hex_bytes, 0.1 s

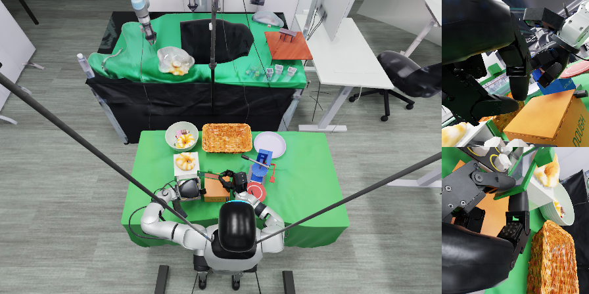R 1 1079 491, -98 -3 19, 18 23 96, 1, tips -2 84 120, 4 93 121, -40 49 63. L -97 1099 425, 29 87 40, -96 26 14, 3, tips -12 -83 119, -9 -95 119, -51 -47 58. Camera 1265, 1 85 53, 100 -1 0

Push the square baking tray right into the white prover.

800800800800800800FFF8008008008008008008008008008DC88F84672772983CFFF800800800800800800800800800
